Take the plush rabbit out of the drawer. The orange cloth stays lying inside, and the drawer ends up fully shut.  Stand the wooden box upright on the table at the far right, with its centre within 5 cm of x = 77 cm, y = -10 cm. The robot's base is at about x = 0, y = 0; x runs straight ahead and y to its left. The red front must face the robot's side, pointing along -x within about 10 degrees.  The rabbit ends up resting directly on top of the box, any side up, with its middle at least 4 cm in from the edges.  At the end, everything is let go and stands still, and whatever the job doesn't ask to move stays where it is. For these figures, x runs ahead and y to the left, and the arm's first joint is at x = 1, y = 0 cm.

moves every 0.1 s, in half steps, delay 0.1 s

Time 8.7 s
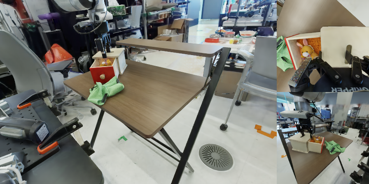C530 R454560451500600500515499599068e405445353

R499480496498500501478
R498462494498500501478
R498428494
R499394496
R508372490500502500490
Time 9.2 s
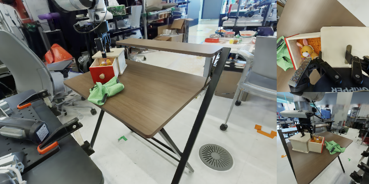C530 R454558450500600499515501599068e405443352

R516358484503504500490
R536380460503512500490
R552406439503518500490
R577438407501526502490
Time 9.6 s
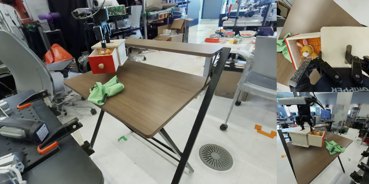C530 R459545449501600499518501598068e405438349

R595458385502532503490
R607466366502538503490
R612464363504540502490
R613460365507542500490
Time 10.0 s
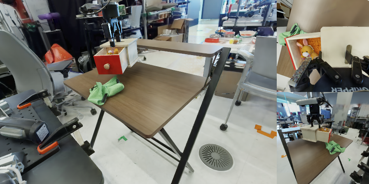C530 R476545431499600496535504594068e409434344

R612458370509542499490
R610458374509542499490
R609458377509542499490
R608460383509540496490
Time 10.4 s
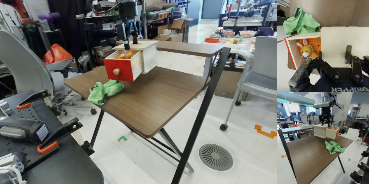C530 R496544410499600496553504585068e415432337

R606462386509540496490
R593474403509536496490
R580486419508532497490
R559516449508524497490
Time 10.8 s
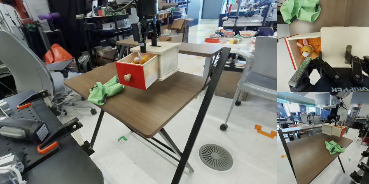C530 R512544392498600496568504573068e420432333

R544546472508516497490
R528566498509510496490
R518576512508506494490
R515556518508504494490
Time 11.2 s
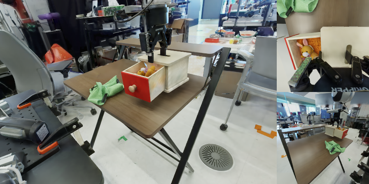C530 R515555386498600496572504569068e424436332

R514534520507502495490
R515508521508502494490
R510502518508502497490
R509502516506502498490
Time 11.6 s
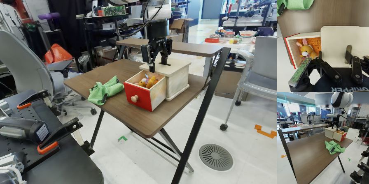C530 R516560386499600497572503569068e425440333

R508500514506502498490
R506500513506502498490
R505500511506502498490
R504500509506502498490
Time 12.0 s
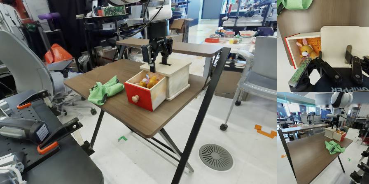C530 R517560387499600497572503569068e425440333

R502500510506502498490
R504498509
R502498506
R502498506
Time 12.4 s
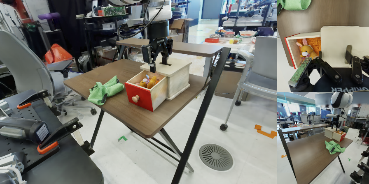C530 R517560387500600498573502569068e425440333

R502498506
R501498504
R501498504
hold
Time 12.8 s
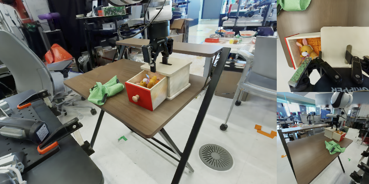C530 R517560388500600500573500568068e426440333

hold
R498498497
R498498497
R498498497
R498498497
R495496493498500501514
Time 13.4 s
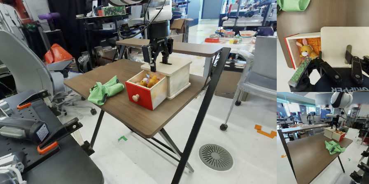C530 R518560389500600500573500568068e426440333

R493494493498500501514
R493476493498500501513
R495456493500498500506
R490438490500488500500
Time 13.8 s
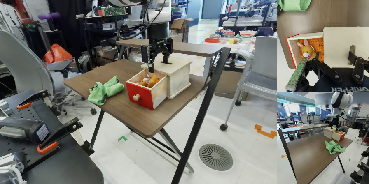C530 R517561388500600500573500568081e425440333

R482424481500478500500
R469428470498464501500
R458438461498456501500
R449452452497446500500
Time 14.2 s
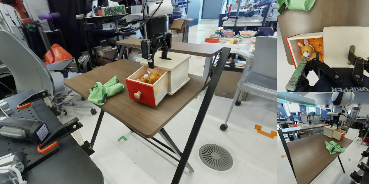C530 R515555387500600501565499576081e424435331

R444464444497438500500
R440472439496434501500
R437484434496432501500
R442490438496438501500
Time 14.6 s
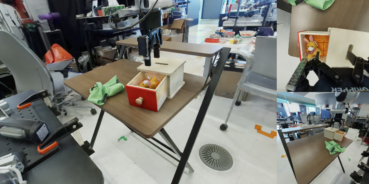C530 R509551382500600502540498592081e421427327

R448494444496446501500
R459492453496458501500
R469492463496468501500
R479490471496478501500
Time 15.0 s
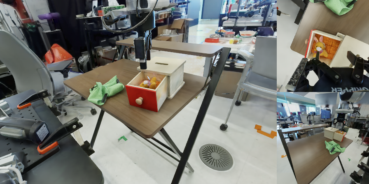C530 R503552377500600502520498598081e419423323

R488492476494486499500
R495492479494490499500
R496494481494492499500
R497494482496494501500
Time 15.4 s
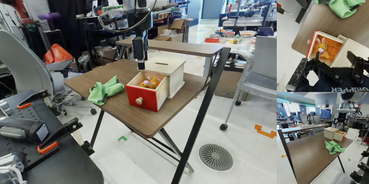C530 R502551377500600501516499599081e418421322

R499494481496494501500
R499494484
R498496487
R497496492
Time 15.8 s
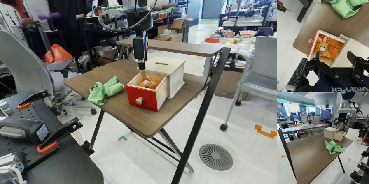C530 R502551375500600500514500599081e418421322

R496498498
R496500501
hold
hold
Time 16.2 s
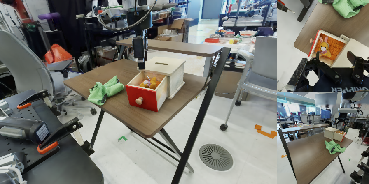C530 R502551375500600500513500599081e417420321

hold
hold
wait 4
R514502512500512500500
R525506522500524500500
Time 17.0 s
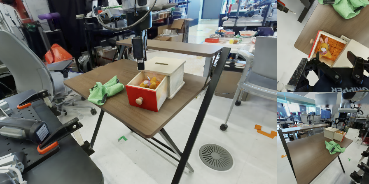C530 R501551374499600500514501599081e418421321

R536510534500536500500
R544518542500544500500
R549526549500548500500
R551532555500548500500
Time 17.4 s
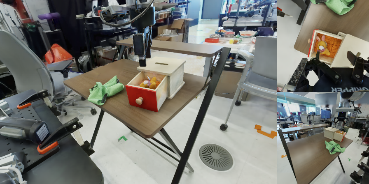C530 R506549378499600500531501595081e419423323

R550536558500548500500
R551536559499550498500
R544542549499542498500
R537546542500532500500
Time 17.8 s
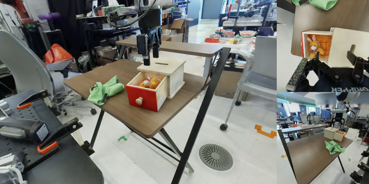C530 R511552383499600500551501586081e422429327

R526546530500522500500
R518542522500514500500
R511532516500510500500
R508522514500508500500
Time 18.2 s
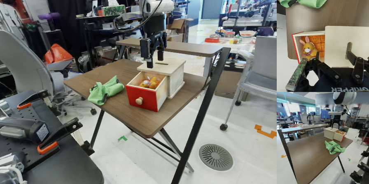C530 R514556385499600499556501583081e424434330

R505516514502506499500
R504514512
R504514512
R504514512
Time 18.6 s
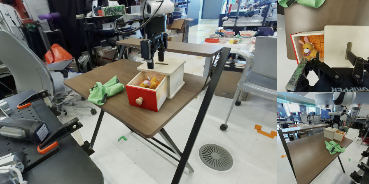C530 R514556386499600500557501582081e424435330

R502514510
R503512508
R503508505
R505504504
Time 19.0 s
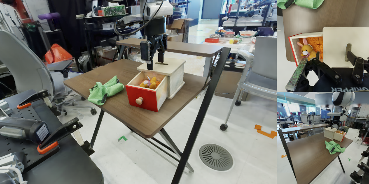C530 R514558387499600500558501581081e424436331

R506500501
R503498500
hold
hold
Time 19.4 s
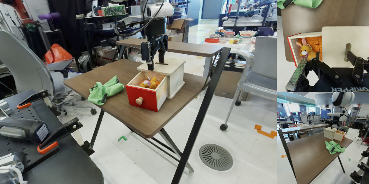C530 R515558387500600500558501581081e424437332

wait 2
R497506500
R497512500
R497516500
R497518500
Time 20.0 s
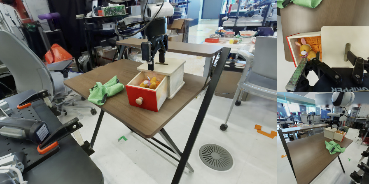C530 R515559387500600500558500581081e424437332

R497514500
R497510500
R498504501
hold
